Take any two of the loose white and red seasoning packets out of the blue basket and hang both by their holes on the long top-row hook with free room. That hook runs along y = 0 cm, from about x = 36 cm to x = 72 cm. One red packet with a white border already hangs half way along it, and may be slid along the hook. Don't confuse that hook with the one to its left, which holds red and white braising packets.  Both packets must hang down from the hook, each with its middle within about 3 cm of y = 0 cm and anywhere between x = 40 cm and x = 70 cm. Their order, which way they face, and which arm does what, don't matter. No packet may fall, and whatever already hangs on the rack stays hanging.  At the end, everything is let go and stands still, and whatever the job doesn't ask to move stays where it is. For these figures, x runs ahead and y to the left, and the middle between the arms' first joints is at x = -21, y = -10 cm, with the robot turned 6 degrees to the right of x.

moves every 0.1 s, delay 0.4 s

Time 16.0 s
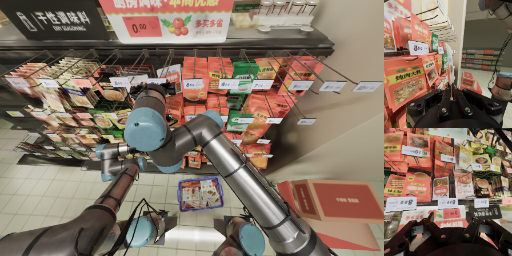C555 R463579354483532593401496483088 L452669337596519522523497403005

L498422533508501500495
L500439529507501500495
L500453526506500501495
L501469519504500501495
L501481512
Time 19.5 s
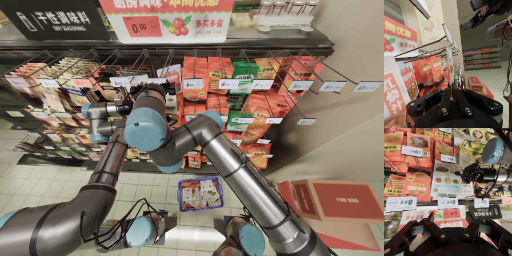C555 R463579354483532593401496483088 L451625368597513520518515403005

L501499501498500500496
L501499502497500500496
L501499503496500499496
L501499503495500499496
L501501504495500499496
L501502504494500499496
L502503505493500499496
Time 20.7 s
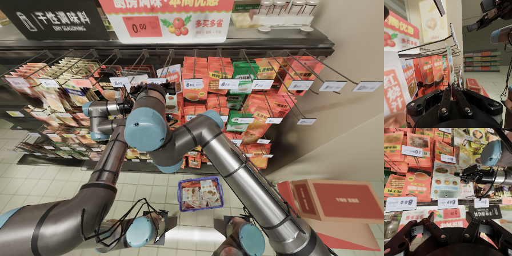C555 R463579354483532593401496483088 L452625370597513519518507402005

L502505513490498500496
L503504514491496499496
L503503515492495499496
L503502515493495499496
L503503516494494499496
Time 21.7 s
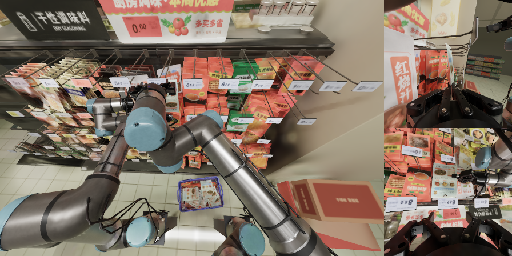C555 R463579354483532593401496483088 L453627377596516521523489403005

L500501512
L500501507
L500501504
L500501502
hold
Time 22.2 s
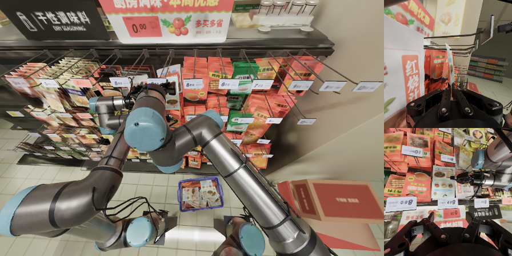C555 R463579354483532593401496483088 L453628382596516524526486404005

hold
hold
L500500500500499500519
L499500500500500500519
L498499499499500500519
L497500499499500500519
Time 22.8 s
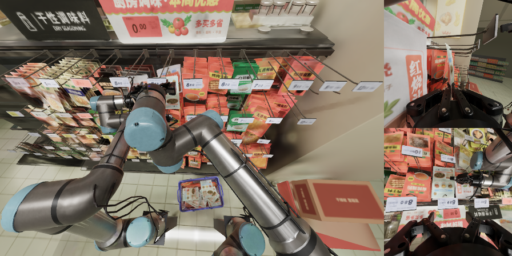C555 R463579354483532593401496483088 L453628384596517524526486404005

L487498495499500500510
L477495491
L464492479500499500500
L453490468501498500500
L460491442501494500500
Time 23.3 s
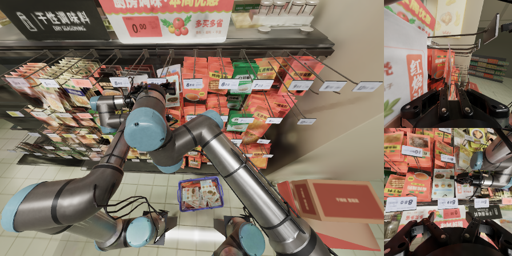C555 R463579354483532593401496483088 L453628384596517524526486405024

L469493420500490500500
L480497402500487500500
L487501391500484500500
L492527402498485500505
L494551415497487500505
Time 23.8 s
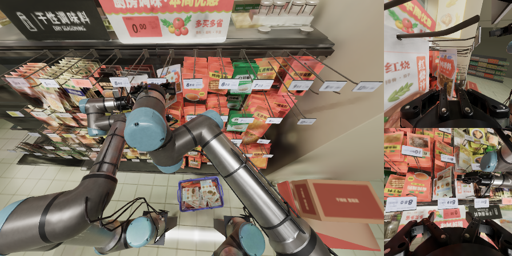C555 R463579354483532593401496483088 L443626376595517526528486405025

L497578441495490501507
L498597462494493501507
L499608478494495502505
L499614487493497502500
L500618492493497502500
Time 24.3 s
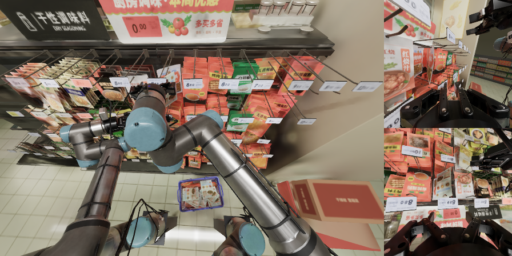C555 R463579354483532593401496483088 L438631348590518539541485410027

L500619493492498502500
L502620494492498502500
L503620493491498502500
L505620492490497502505
L507620491489497502505
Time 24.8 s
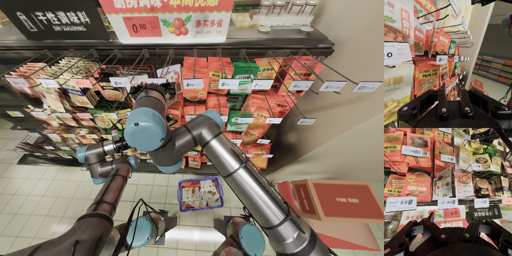C555 R463579354483532593401496483088 L438663341588522542546480414034

L509620490488497503507
L510619489487497503507
L512619488486496503505
L513619487486496503500
L515619485485496504505
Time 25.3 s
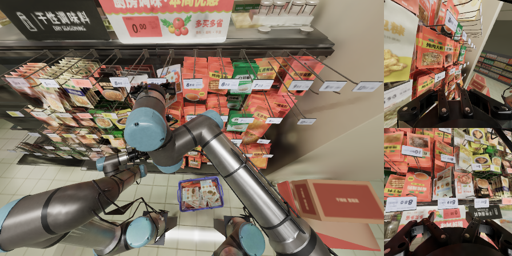C555 R463579354483532593401496483088 L439699340586528542549473417036

L517619484484496504505
L519618483483496504505
L521618482482495504500
L524617482481495505500
L526617481481495505500
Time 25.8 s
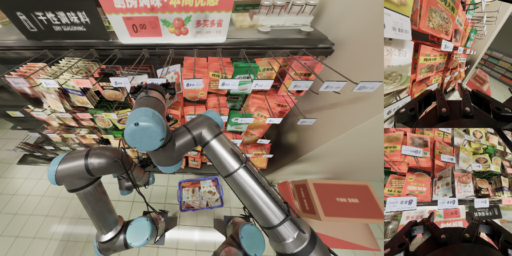C555 R463579354483532593401496483088 L442735337583537541553463424043

L529616481480495505500
L532615480480494505500
L535614480479494505500
L538613479478494505500
L542611479478494505500
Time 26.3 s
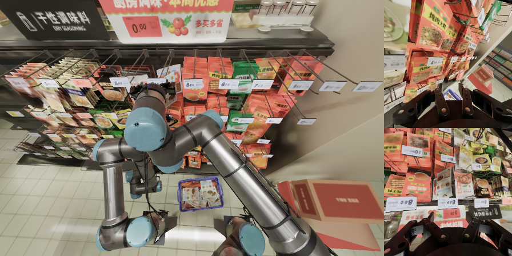C555 R463579354483532593401496483088 L449771332580548537559453435048

L545610478477494506500
L549608478477494506500
L551607478476493506500
L554606478476493506500
L556605478475493506500
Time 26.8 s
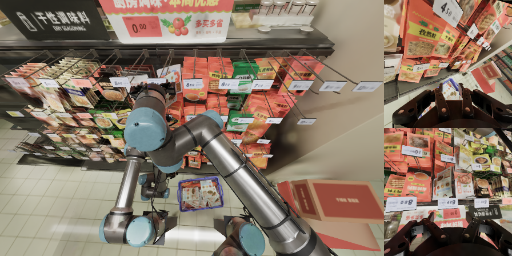C555 R463579354483532593401496483088 L460805327575560529565443450048

L558604477475493506500
L559603477475493507500
L559602477475493507500
L559601477475493507500
L555595479477494506500
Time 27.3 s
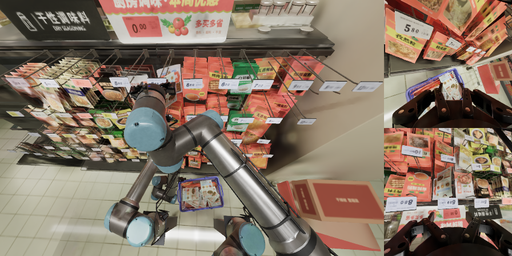C555 R463579354483532593401496483088 L475837320569570518572437470048

L552589480478494506500
L545578482481495505500
L540568484483496504500
L532554487486497503500
L526544490489497503500
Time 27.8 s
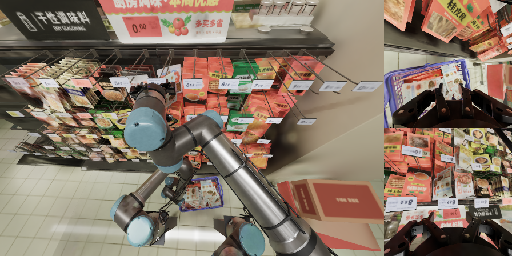C555 R463579354483532593401496483088 L493867314563578503577437491048

L517529493492498502500
L511518495495499501500
L506510497
L503505498
L501503499
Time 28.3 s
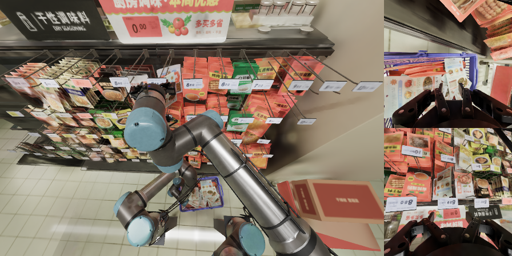C555 R463579354483532593401496483088 L504887309560580493580440505048

hold
hold
hold
hold
hold
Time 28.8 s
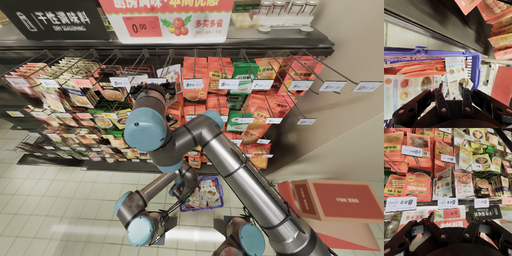C555 R463579354483532593401496483088 L506890309560580491580441507048

hold
L506508500497500499500
L512516499493501497500
L522529498487501494500
L530539496483502492500
L532541495484502493500
L532539494486501494500
L528533494491501496500
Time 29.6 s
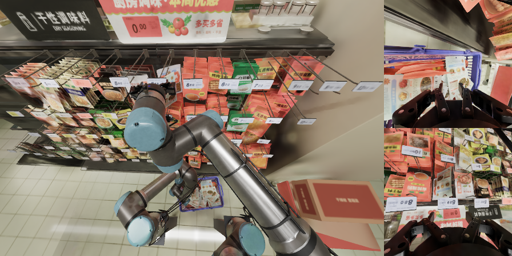C555 R463579354483532593401496483088 L507892308560579488580441509048

L525528493494500498500
L522524493497500499500
L520521493
L519516494
L519512495
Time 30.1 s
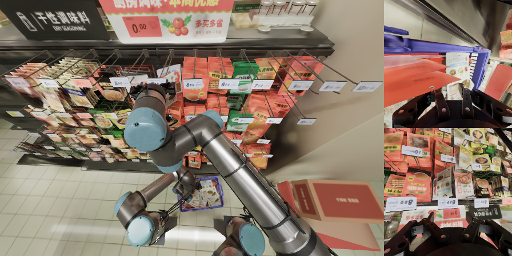C555 R463579354483532593401496483088 L516904307565572476576437517048

L517507497
L514504498
L509502499500500500475
L504502499500500500475
L500502499500500500460
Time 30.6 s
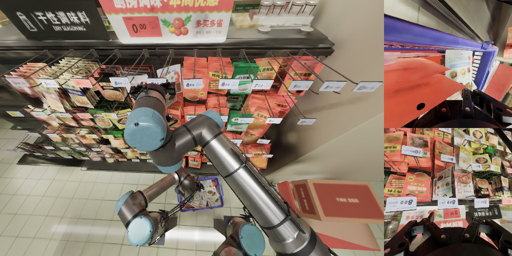C555 R463579354483532593401496483088 L522909305565572475576437518048

L498502499500500500460
L497502499500500500466
L496501499500500500477
L497492499500499500483
L499482499501497501484
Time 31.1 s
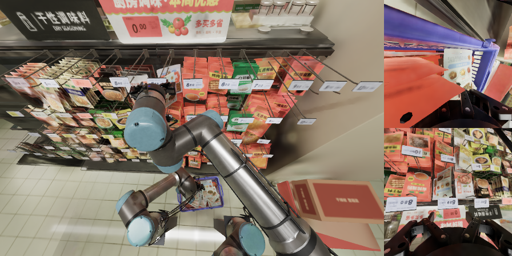C555 R463579354483532593401496483088 L525910304565571475576437518028

L502467500501494501485
L506454502502492501490
L514446503504491501487
L521443503505490501489
L528443504506490501490
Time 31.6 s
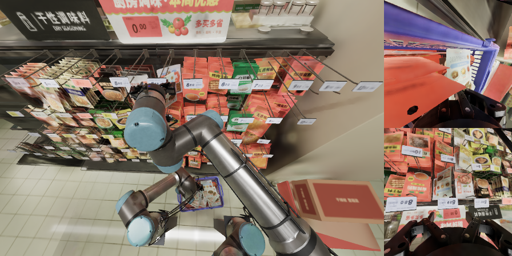C555 R463579354483532593401496483088 L523909304565572475576437518014

L534443504507491501492
L528441502506493501493
L521439499505494501495
L509437495504496500500
L500436492502498500500
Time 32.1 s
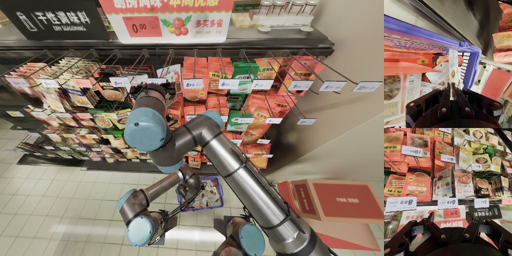C555 R463579354483532593401496483088 L528894305566573484575438523006

L494439491
L491442491
L491451492
L492458493
L495471496
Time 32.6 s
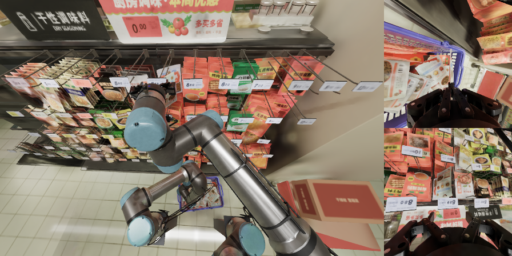C555 R463579354483532593401496483088 L532877304566575492574437524002

L498481498
L500489499
L501493500
L501496500
L501497501
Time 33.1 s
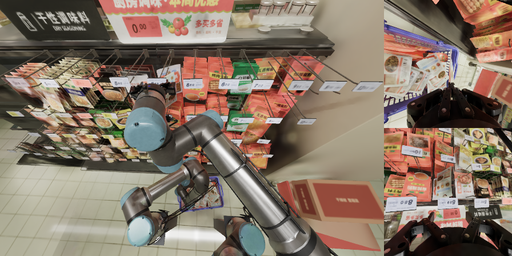C555 R463579354483532593401496483088 L529863301566575492574437524002

L501499501
hold
hold
hold
hold
